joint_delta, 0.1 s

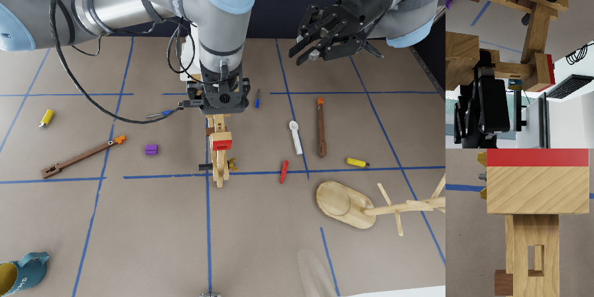R joints 41 -22 82 -118 122 54, 499 29 293, -12 0 -99, 4 -100 0, 67. L joints -51 -103 -116 -160 -111 152, 490 189 447, 45 -81 -38, 87 49 -1, 22. Camera 807 5 703, -41 7 -91, 6 100 5

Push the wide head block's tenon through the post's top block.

R502503491504501497460 L500500500500500500499
